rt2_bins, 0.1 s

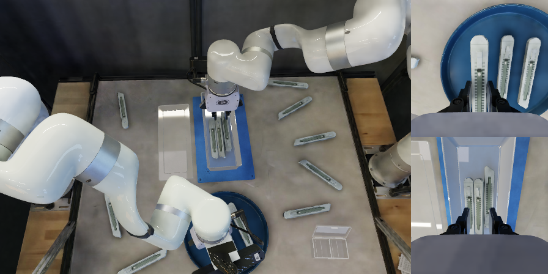R 165 3 120, 0 0 -100, 4 -100 0, 27. L -203 48 81, 0 0 -100, 38 -92 0, 22. Camera -323 60 978, 43 -1 -90, -3 -100 -1

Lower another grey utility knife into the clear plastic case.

0 130 126 127 128 128 124 181 128 128 128 128 128 128 255
